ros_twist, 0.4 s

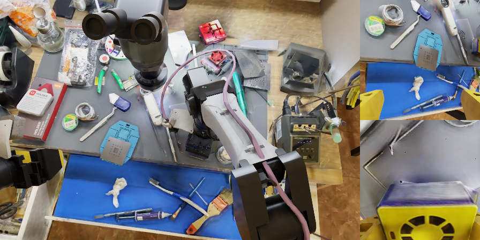R 376 -62 19, -3 -1 -100, 98 -21 -3, 62. L 247 269 176, 56 -35 -75, 1 -90 44, 75. Camera 128 -30 761, 37 5 -93, 12 -99 0

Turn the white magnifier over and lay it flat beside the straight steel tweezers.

right_twist: {linear: {x: -0.001, y: -0.002, z: -0.001}, angular: {x: 0.01, y: -0.01, z: -0.01}}
right_gripper: {position: 0.078}
left_twist: {linear: {x: 0.000, y: 0.000, z: 0.000}, angular: {x: 0.00, y: 0.00, z: 0.00}}
left_gripper: {position: 0.074}
